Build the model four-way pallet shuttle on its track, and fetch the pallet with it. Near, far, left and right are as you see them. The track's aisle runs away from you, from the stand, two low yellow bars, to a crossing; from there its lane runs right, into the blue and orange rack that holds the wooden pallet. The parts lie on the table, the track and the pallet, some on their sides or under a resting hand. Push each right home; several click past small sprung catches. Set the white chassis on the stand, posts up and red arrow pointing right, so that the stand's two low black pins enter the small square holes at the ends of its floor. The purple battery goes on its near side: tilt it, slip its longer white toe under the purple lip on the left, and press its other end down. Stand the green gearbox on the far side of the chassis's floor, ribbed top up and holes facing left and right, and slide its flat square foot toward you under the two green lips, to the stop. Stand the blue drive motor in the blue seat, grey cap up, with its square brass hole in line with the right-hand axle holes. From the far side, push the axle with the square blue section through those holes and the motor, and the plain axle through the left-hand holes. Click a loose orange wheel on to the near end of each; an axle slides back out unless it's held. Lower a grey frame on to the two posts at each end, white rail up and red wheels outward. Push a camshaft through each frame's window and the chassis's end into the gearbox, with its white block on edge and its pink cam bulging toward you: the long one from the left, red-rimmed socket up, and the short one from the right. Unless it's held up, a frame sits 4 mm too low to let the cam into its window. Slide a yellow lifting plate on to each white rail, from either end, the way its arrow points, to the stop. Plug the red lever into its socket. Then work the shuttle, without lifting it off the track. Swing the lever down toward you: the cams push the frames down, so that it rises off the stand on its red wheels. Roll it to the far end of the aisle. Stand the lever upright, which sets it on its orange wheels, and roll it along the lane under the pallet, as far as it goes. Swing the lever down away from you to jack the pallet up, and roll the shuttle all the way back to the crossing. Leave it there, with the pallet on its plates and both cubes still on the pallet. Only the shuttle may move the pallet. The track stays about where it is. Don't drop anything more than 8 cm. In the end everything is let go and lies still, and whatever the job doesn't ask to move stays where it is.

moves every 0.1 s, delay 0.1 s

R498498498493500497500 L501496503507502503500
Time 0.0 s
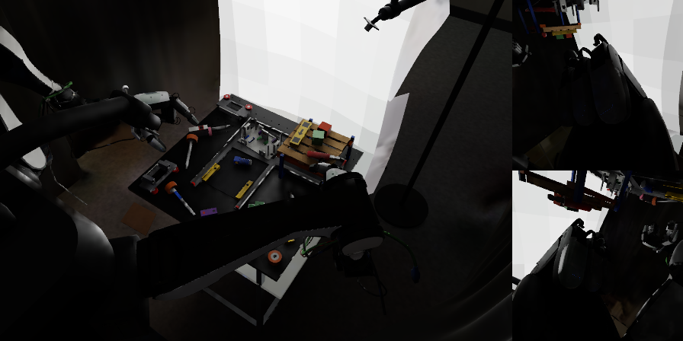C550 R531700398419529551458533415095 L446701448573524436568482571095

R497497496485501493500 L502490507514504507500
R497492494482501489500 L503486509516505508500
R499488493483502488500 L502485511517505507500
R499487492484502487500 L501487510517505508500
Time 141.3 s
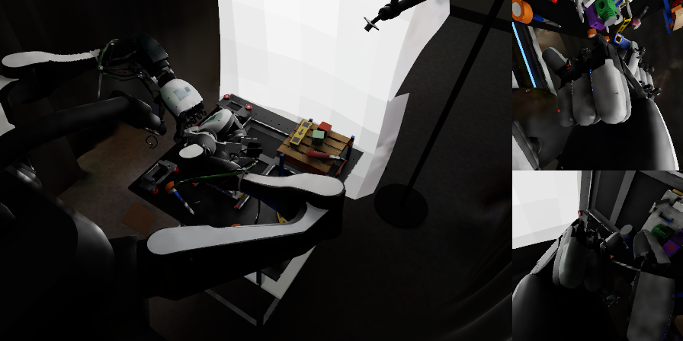C550 R485698425511597522501522402015 L442696443456564437585506447031

R487501481505491483490
R487502480505490483490
R487502481505490484490
R487503481505491484490
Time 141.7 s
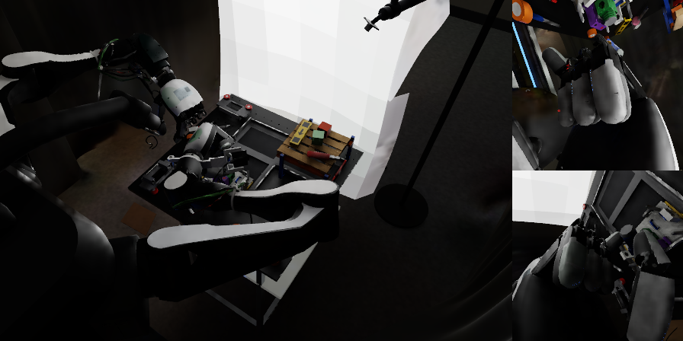C550 R482698418531590531519526405015 L442696443456564437585506447031

R488503481506491484490
R487505480505490484490
R487507480505490484490
R488511481505491485490
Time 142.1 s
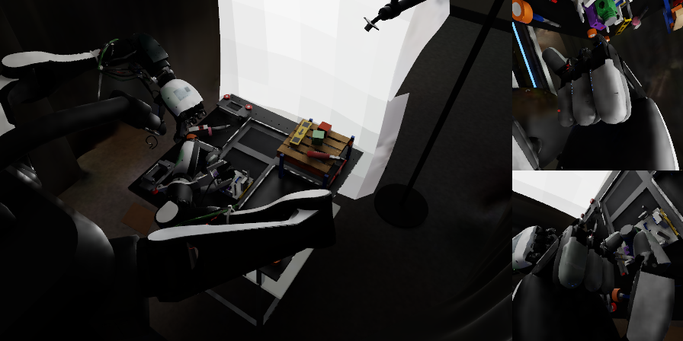C550 R479698411547577543537527411015 L442696443456564437585506447031

R488516481505491485490
R489523482505492485490
R490527484504493487490
R491526487503494490490
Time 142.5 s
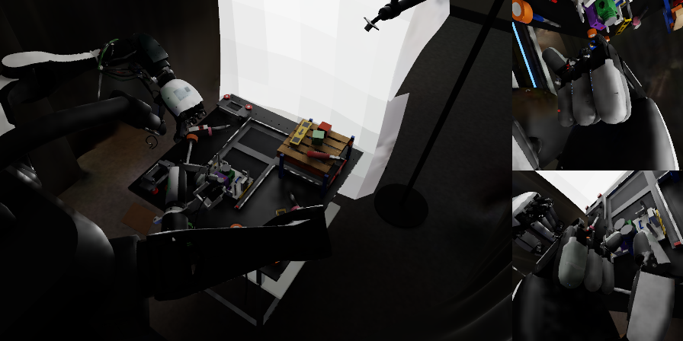C550 R475705404557563553551523417015 L442696443456564437585506447031

R493521491502496493490
R495517494501497495490
R495513495501497496490
R496511496501498496490
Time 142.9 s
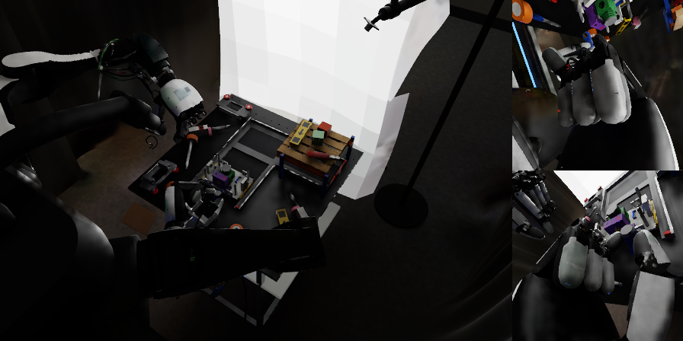C550 R474712402560557557556521420015 L442696443456564437585506447031

R497510496501498497490
R497509497
R497508497501498498490
R497509497501498497490
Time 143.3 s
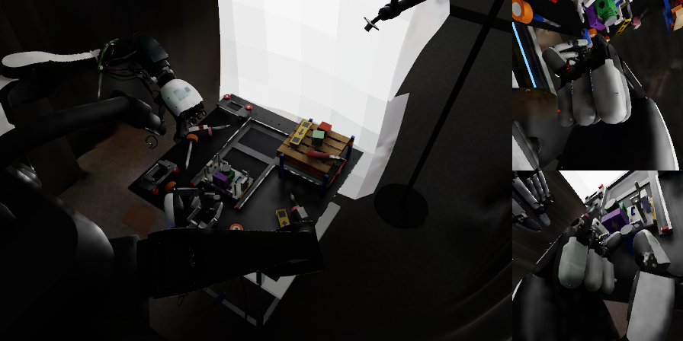C550 R473715401561553559559520422015 L442696443456564437585506447031

R497508497
R497505498
R497502499
R498501500
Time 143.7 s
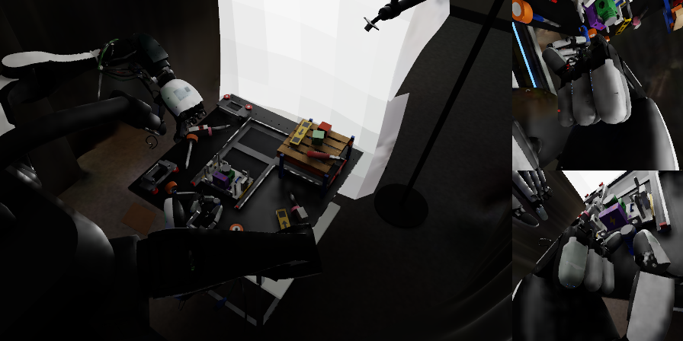C550 R473717400561552560560519422015 L442696443456564437585506447031

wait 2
R499504499
R498507499499499500490
R498507499
R498506499499498500490
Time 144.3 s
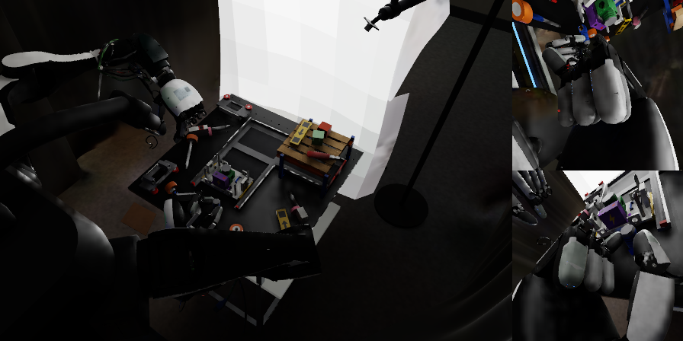C550 R473718400561552560560518422015 L442696443456564437585506447031

R498507499
R499507499
R500506499
R499505500
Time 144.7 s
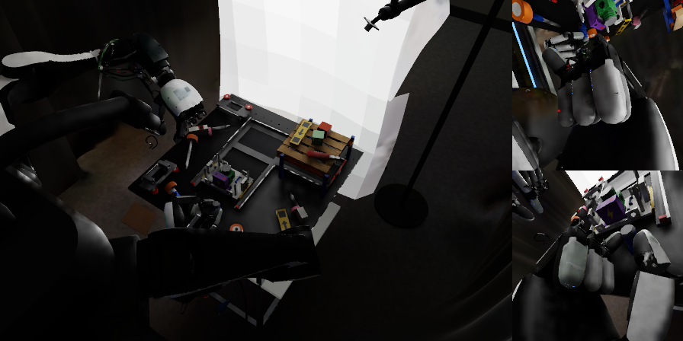C550 R473720400560552560561518423015 L442696443456564437585506447031

R499506500
R499505499
R499504499
R499504499
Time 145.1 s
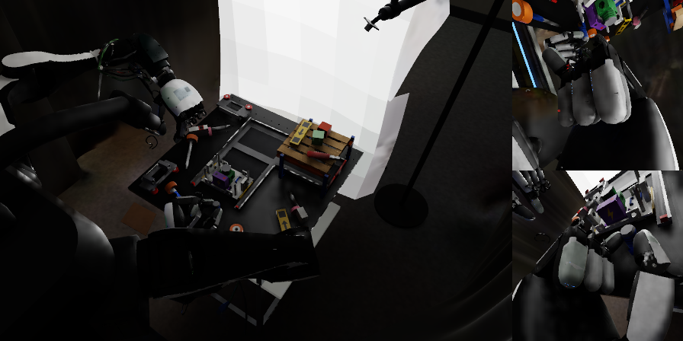C550 R473720400560551561562519423015 L442696443456564437585506447031

R499505498
R499505498
R499504499
R499504499
R499504498
R499504498
R499505499
R499505499
R499504498
R499504498
R499504499
R499505499
R499505499
R499504499
R499504498
R499504499
R499505499
R499505499
R499504499
R499504499
R499505499
R499504499
R499504498498500501517
R499504499498500501517
R499505499498500501514
R499503499499500500509
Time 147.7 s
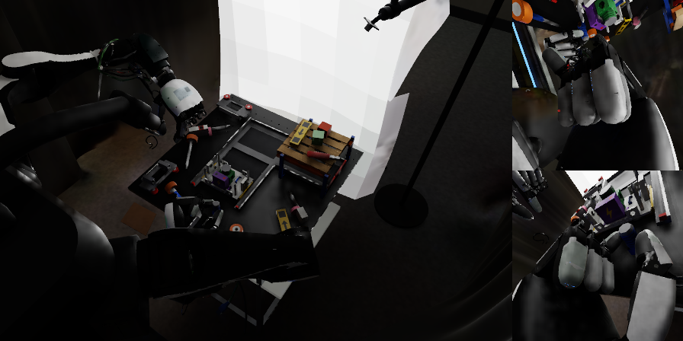C550 R473721400560552560561518423020 L442696443456564437585507447031

R499502499499500500507
R499501499499500500505
R499501499499500500505
R499501499500500500505
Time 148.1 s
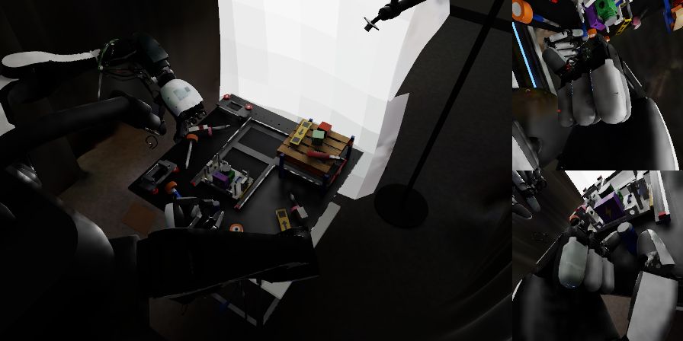C550 R473721400561552560561518423022 L442696443456564437585507447031

R496495496500500501505
R493489492
R491484490
R492484489
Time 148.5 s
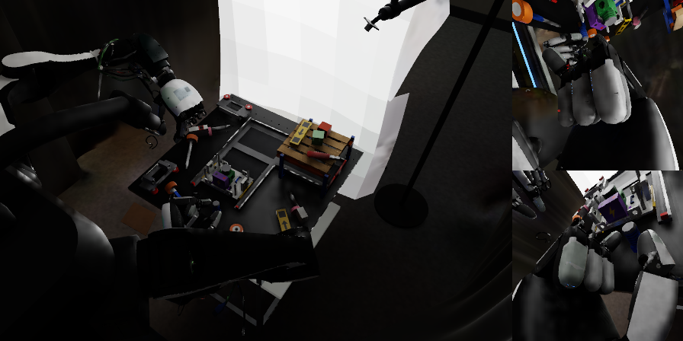C550 R470718398560552560561518423023 L442696443456564437585507447031

R496491493
R499498497
hold
hold
